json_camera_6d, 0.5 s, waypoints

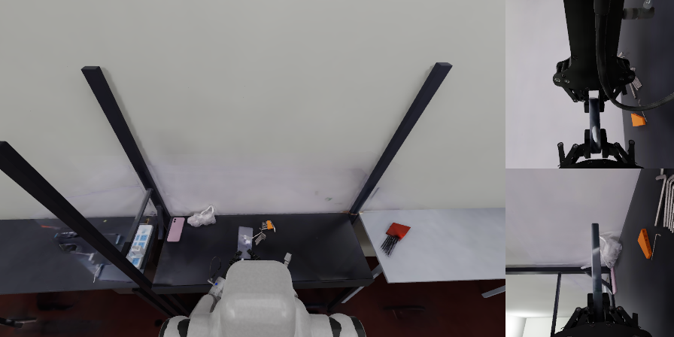R -14 416 1079, -62 -56 55, 1 69 72, 13. L -65 422 1073, 49 -62 61, 0 70 72, 13. Camera 1174, 0 -69 -72
{"right": {"position": [-0.014, 0.416, 1.079], "rotation": [0.782, -0.452, 0.429, 0.006, 0.694, 0.720], "gripper": 0.013}, "left": {"position": [-0.065, 0.422, 1.073], "rotation": [0.872, 0.352, -0.340, -0.003, 0.698, 0.716], "gripper": 0.013}}

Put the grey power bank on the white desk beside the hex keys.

{"right": {"position": [-0.014, 0.415, 1.078], "rotation": [0.782, -0.448, 0.433, 0.001, 0.696, 0.718], "gripper": 0.000}, "left": {"position": [-0.065, 0.422, 1.072], "rotation": [0.873, 0.351, -0.340, -0.003, 0.698, 0.716], "gripper": 0.038}}
